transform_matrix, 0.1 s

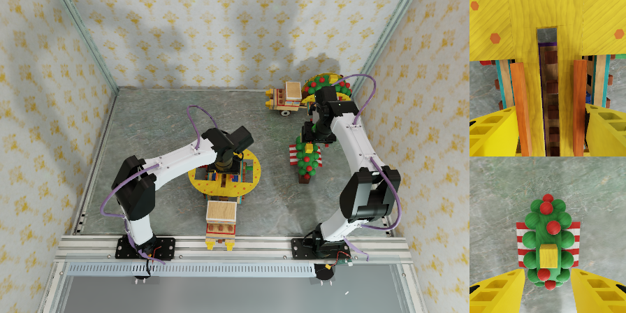R 346 -286 177, 26 -2 -96, -5 -100 1, 44. L 253 33 127, 23 0 -97, -5 -100 -1, 56. Camera -165 3 954, 49 -1 -87, 0 -100 1
right matrix: 0.963 -0.055 0.264 0.346 -0.051 -0.998 -0.021 -0.286 0.265 0.007 -0.964 0.177; gripper: 0.044
left matrix: 0.972 -0.053 0.229 0.253 -0.054 -0.999 0.001 0.033 0.229 -0.013 -0.973 0.127; gripper: 0.056

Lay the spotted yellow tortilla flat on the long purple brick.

right matrix: 0.962 -0.055 0.266 0.346 -0.051 -0.998 -0.021 -0.286 0.267 0.007 -0.964 0.177
left matrix: 0.969 -0.048 0.243 0.255 -0.053 -0.998 0.013 0.033 0.242 -0.026 -0.970 0.129; gripper: 0.015
